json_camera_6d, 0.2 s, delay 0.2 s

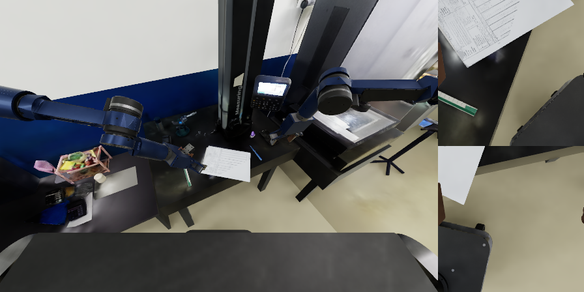R 276 -19 672, -5 46 89, 98 -16 14, 75. L -84 64 613, 41 22 88, 72 52 -46, 75. Base. Camera 776, 0 -66 -75
{"right": {"position": [0.276, -0.019, 0.672], "rotation": [-0.207, -0.875, 0.437, 0.977, -0.160, 0.141], "gripper": 0.075}, "left": {"position": [-0.084, 0.064, 0.613], "rotation": [0.565, -0.823, -0.057, 0.715, 0.523, -0.464], "gripper": 0.075}, "base": [0.000, 0.000, 0.000]}

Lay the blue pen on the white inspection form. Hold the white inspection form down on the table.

{"right": {"position": [0.276, -0.019, 0.672], "rotation": [-0.208, -0.875, 0.437, 0.977, -0.161, 0.142], "gripper": 0.075}, "left": {"position": [-0.085, 0.063, 0.613], "rotation": [0.564, -0.824, -0.058, 0.716, 0.523, -0.462], "gripper": 0.075}, "base": [0.017, -0.011, 0.030]}
